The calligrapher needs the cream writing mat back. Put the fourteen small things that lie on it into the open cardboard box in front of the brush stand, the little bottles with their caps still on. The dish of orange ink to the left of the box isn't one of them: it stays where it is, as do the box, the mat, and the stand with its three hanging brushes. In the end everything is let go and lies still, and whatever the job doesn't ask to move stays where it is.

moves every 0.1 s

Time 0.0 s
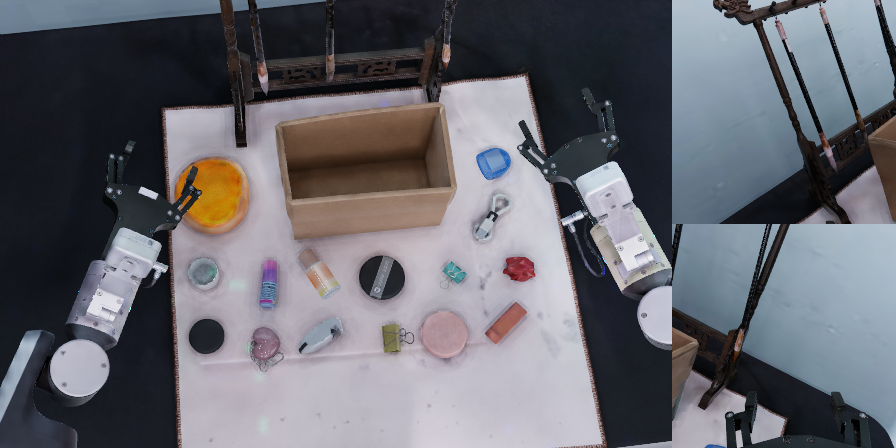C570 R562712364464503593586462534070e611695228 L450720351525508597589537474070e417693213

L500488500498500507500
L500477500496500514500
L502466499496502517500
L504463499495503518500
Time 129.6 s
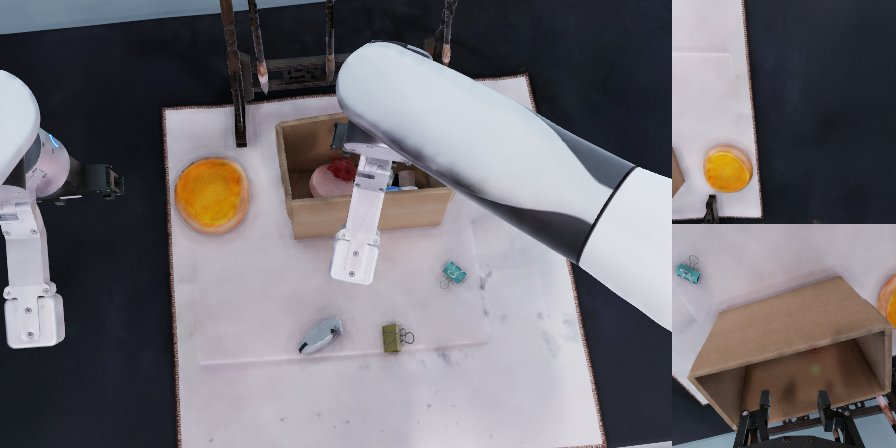C570 R510710348498596528402493517046e572632282 L435702332498597522401501489044e403623248

R524496478495509502500
R529497476494510502500
R518497485497506502500e517482495
R518501485497506501500e515480494
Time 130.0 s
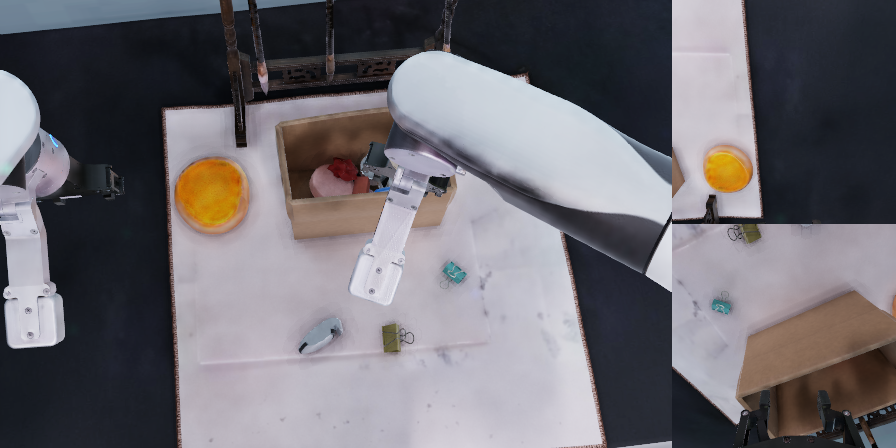C570 R519709339497598520405491531046e584628281 L435702332498597522401501489044e403623248

R526502482496508500500
R530504477495510501500
R520503485497507501500
R517510486497506500500e510489495
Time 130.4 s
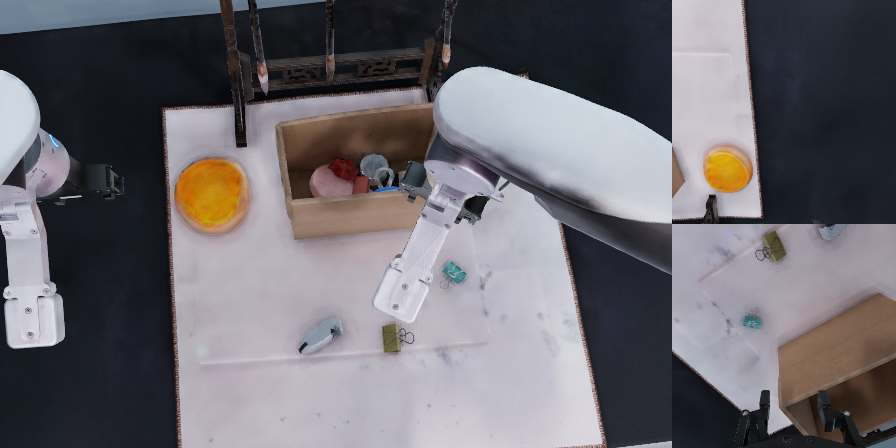C570 R527711332498599515409492542046e592625279 L435702332498597522401501489044e403623248

R520517482495509500500e510490494
R524516484496509499500
R516523488495509501500
R509531491495509501500
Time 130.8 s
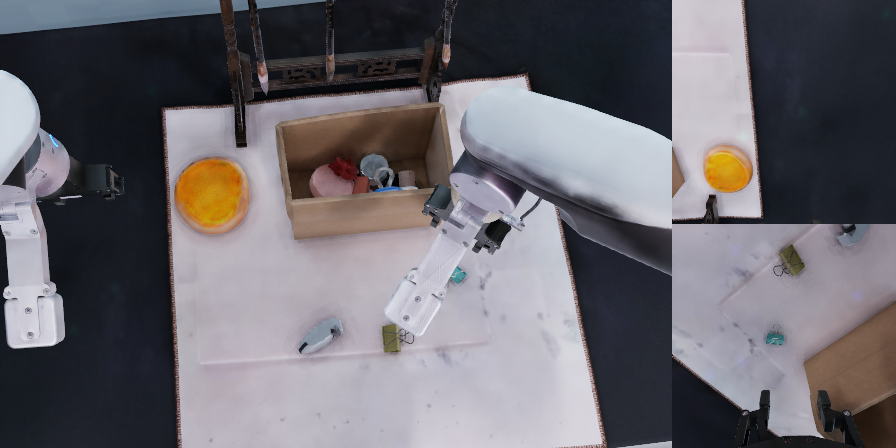C570 R534718327499600509416494553046e595624277 L435702332498597522401501489044e403623248

R507530493495507500500e494507503
R504526495496506500500e491504504
R503521499497505499500
R502519498497505499500
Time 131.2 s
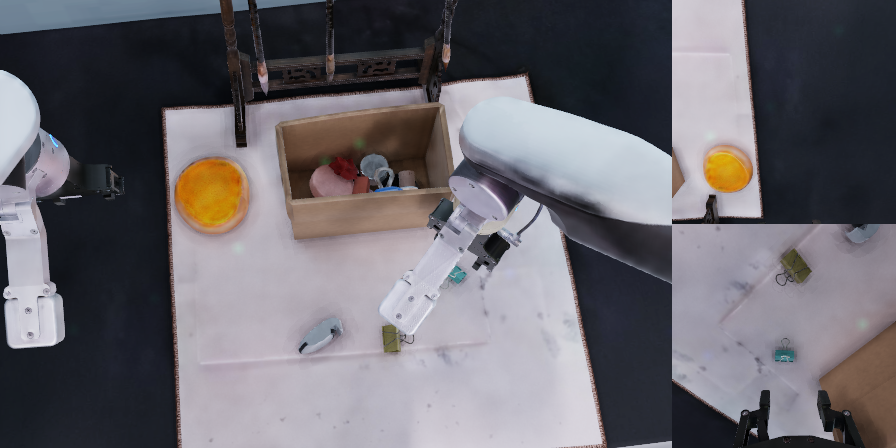C570 R536727326499600504421497561046e593627279 L435702332498597522401501489044e403623248

R502517497497504500500
R501515498498503500500
R501513498
R500511497498502500500e493500502
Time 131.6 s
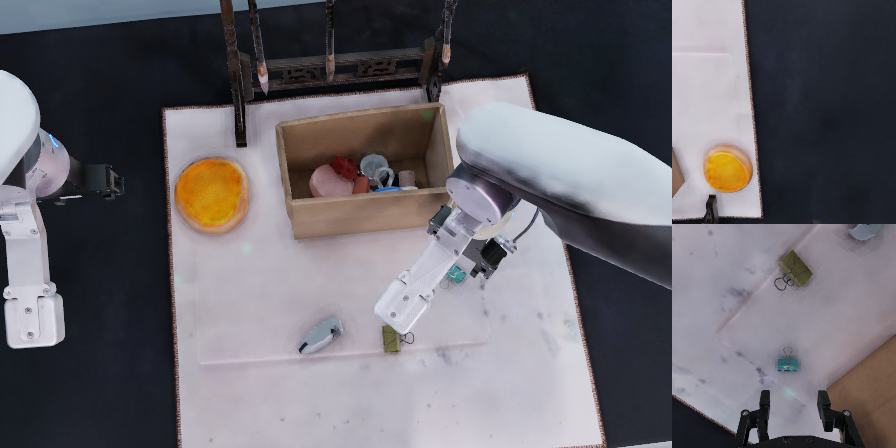C570 R536732325499600502423498564046e592630279 L435702332498597522401501489044e403623248

R501510498e493499502
R502508501499502499500
R501508500
R501507499
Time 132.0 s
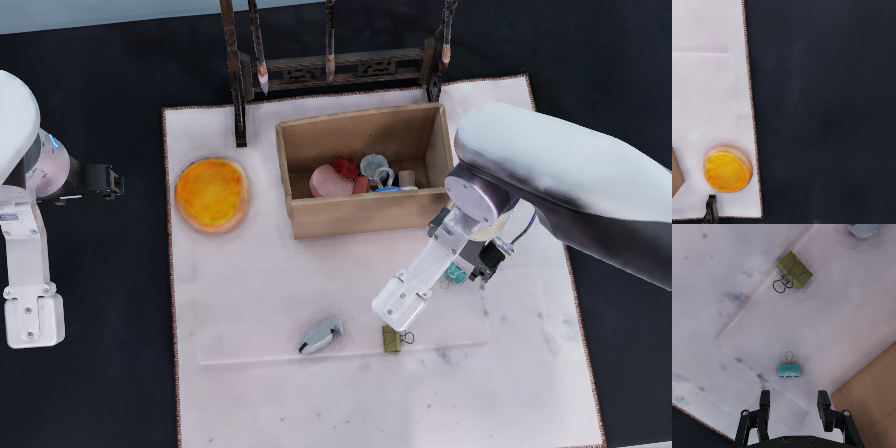C570 R536734325499600500425499566046e590630280 L435702332498597522401501489044e403623248

R501505498
R501503499
R501502499
R501502499
R501502499
R500502499
hold
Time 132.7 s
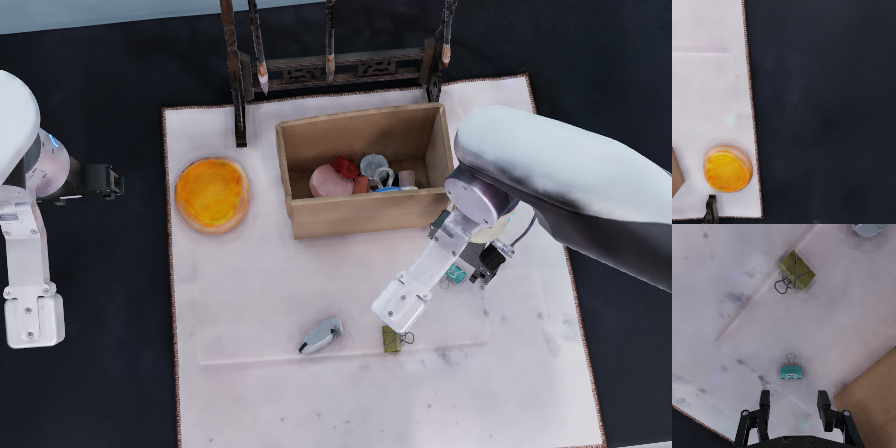C570 R536735325500600500425500566046e590631280 L435702332498597522401501489044e403623248

hold
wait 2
R500510500
R500518500
R501520498
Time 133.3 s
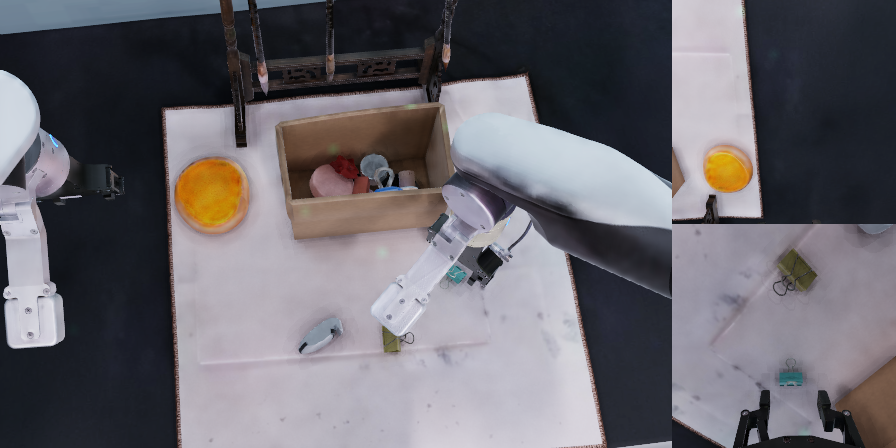C570 R536739325500600500425499566046e589633280 L435702332498597522401501489044e403623248

R500514499
R500511499
R500510499
R500509499
